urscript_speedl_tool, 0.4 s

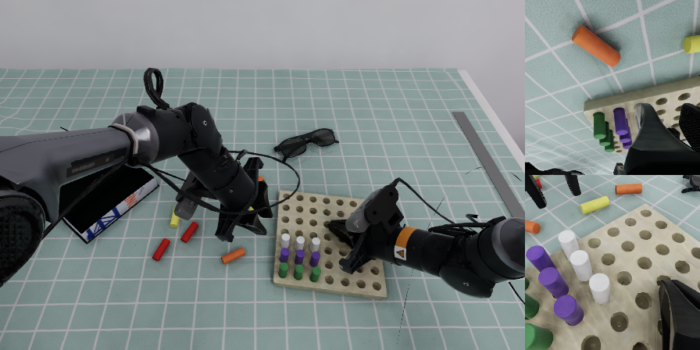R 141 529 309, -61 55 57, 69 1 73, 0. L 6 494 300, 46 89 -7, 32 -9 94, 25. Camera 554, 1 78 63, 100 -2 0

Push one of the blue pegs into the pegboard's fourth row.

speedl(in_tool([0.000, 0.000, 0.000, 0.00, 0.00, 0.00]), a=5) # right
rq_move(255) # right
speedl(in_tool([0.067, 0.037, -0.027, -0.02, 0.59, 0.34]), a=5) # left
rq_move(176) # left
